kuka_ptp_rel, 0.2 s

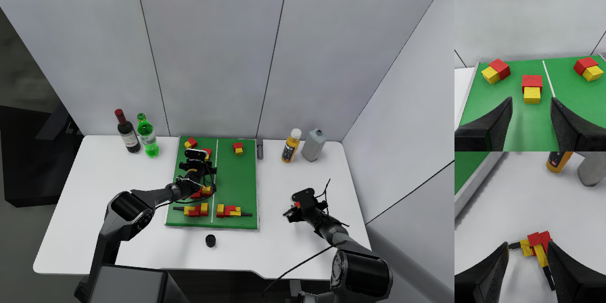R joints -8 89 -30 -75 -12 42, 334 -315 93, 64 11 -76, 37 -91 18, 46. L joints -35 126 -77 -60 -26 44, 512 59 92, 85 -12 -51, -14 -99 1, 49. Camera -88 -39 1027, 57 0 -82, 4 -100 3

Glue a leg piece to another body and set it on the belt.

R: PTP_REL {A1 -11.36, A2 2.54, A3 -1.91, A4 -13.61, A5 -7.84, A6 -4.61}
R: GRIP(44.9)
L: PTP_REL {A1 0.26, A2 -0.17, A3 0.31, A4 1.39, A5 0.46, A6 -1.77}
L: GRIP(48.2)
